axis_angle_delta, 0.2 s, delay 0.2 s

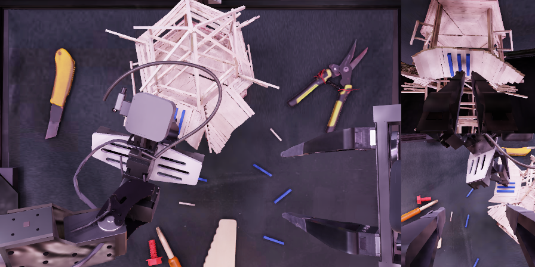R 98 -100 350, -3 85 -52, 100 -1 -7, 57. L 178 55 169, 63 -18 -75, 28 96 0, 7. Camera 146 -8 698, 2 1 -100, -1 -100 -1

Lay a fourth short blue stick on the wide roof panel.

right position: 0.0 0.0 0.0; gripper: 5.7
left position: -0.1 -0.1 0.3; rotation: -0.62 -0.19 0.76 0.1; gripper: 0.9
